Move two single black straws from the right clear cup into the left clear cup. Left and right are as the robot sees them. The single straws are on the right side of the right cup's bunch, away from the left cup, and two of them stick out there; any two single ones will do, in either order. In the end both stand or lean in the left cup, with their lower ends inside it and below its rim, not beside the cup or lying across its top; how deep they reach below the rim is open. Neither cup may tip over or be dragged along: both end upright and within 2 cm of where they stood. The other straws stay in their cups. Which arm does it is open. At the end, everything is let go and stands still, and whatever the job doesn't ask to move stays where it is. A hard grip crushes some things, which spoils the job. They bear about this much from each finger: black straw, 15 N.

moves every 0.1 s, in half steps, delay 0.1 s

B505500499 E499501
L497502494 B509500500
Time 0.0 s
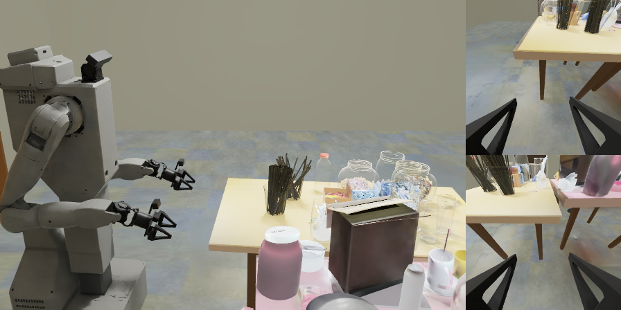C520 R438720626594534492492500400089e280712645 L448725748592538491491498400089e290711757 E500540

L497502494 B514500500
B518500500
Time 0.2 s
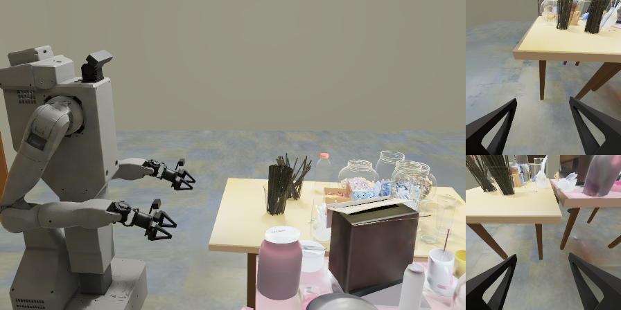C520 R439720626594534492492500400089e281712645 L449725748592538491491498400089e290711757 E500540

B519500500
B520500499
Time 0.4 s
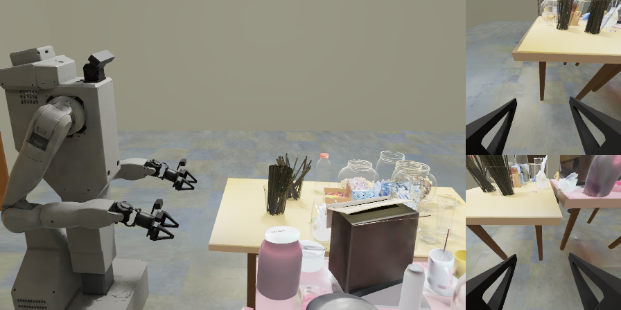C520 R441720626594534492492500400089e283712645 L451725747592538491491498400089e292711757 E500540

B520500500
B519500500
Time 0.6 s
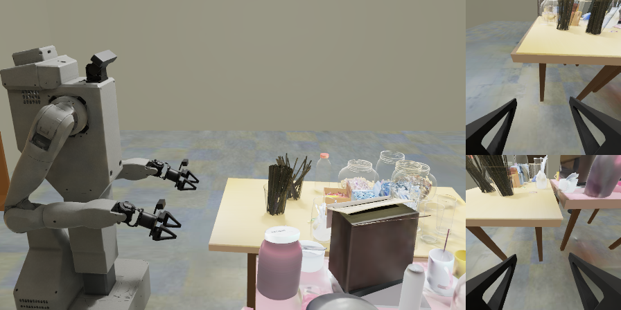C520 R444720626594534492492500400089e285712645 L454725747592538491491498400089e295711757 E500540

B519500500
B519500500
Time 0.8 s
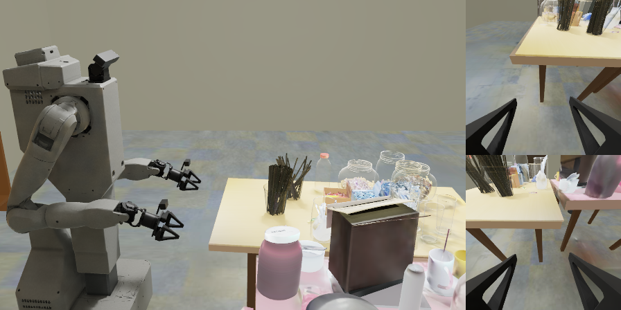C520 R446720626594534492492500400089e288712644 L456725747592538491491498400089e297711756 E500540

B519500500
B520500500
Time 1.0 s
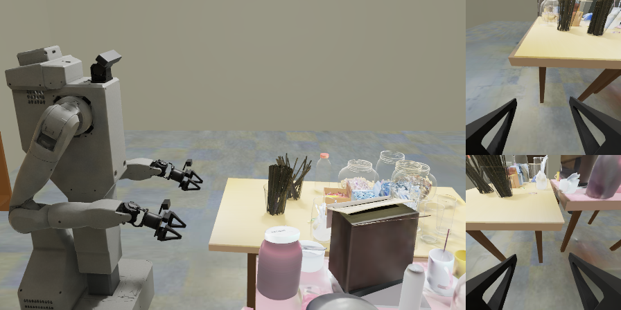C520 R449720625594534492492500400089e290712644 L459725747592538491491498400089e300711756 E500540

B520500500
B520500500
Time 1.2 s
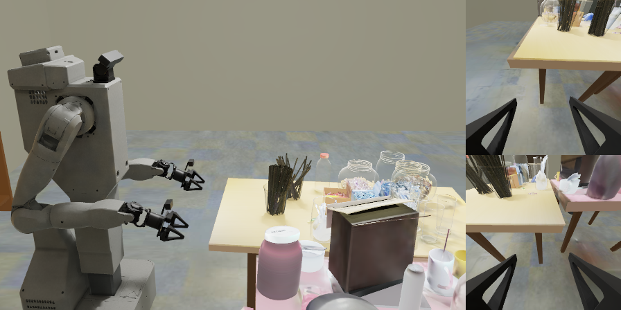C520 R451720625594534492492500400089e293712644 L461725746592538491491498400089e302711756 E500540

B520500500
B519500500
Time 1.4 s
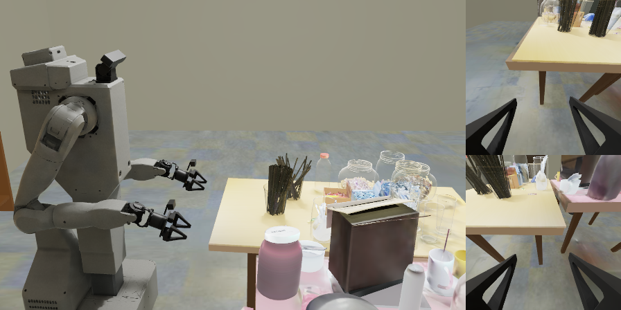C520 R454720625594534492492500400089e295712644 L464725746592538491491498400089e305711756 E500540

B519500500
B519500500
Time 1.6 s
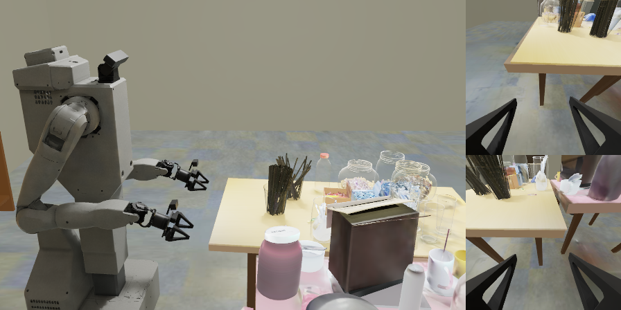C520 R456720625594534492492500400089e298712643 L466725746592538491491498400089e307711755 E500540

B519500500
B515500500
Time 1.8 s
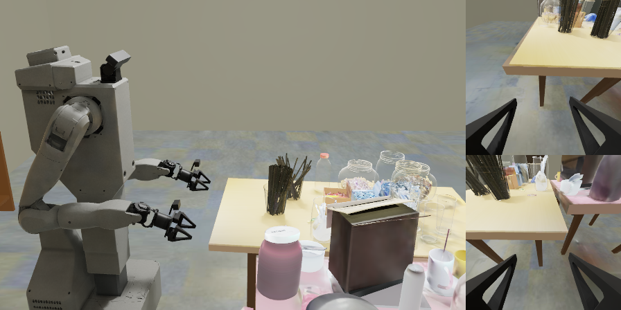C520 R459720625594534492492500400089e300712643 L468725746592538491491498400089e310711755 E500540

B510500500
B505500500
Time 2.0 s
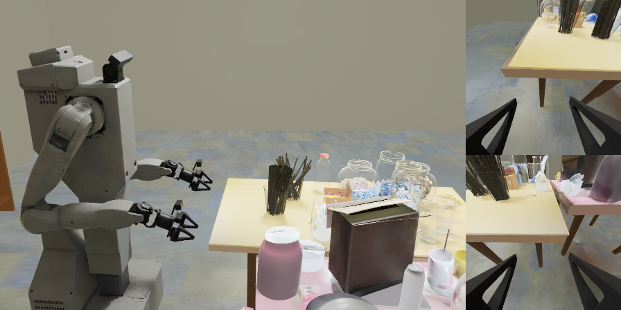C520 R461720624594534492492500400089e302712643 L471725745592538491491498400089e312711755 E500540

hold
hold
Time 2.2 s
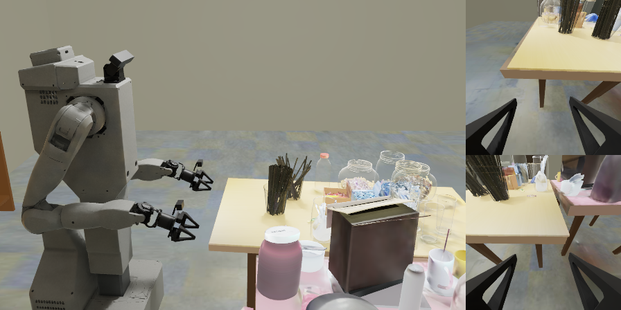C520 R462720624594534492492500400089e303712643 L471725745592538491491498400089e313711755 E500540

hold
R507476507500498500495
R515452513500496502495
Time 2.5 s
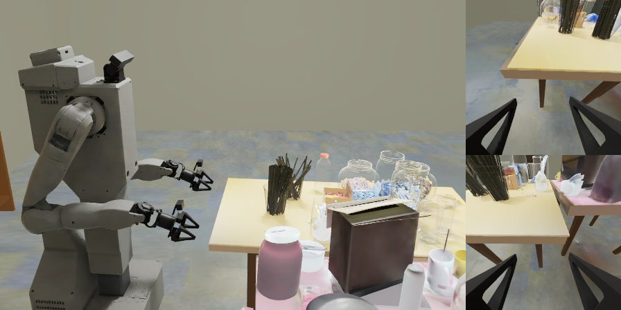C520 R461720624594534492492500400088e303712643 L471725745592538491491498400089e313711755 E500540

R528412522500494502486
R537388527500492500489
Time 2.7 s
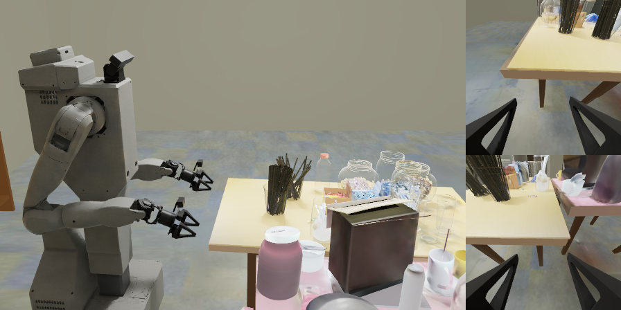C520 R462716626593537493493500400081e306713643 L471725745592538491491498400089e313711755 E500540

R541378530498492498484
R541382530498490500490
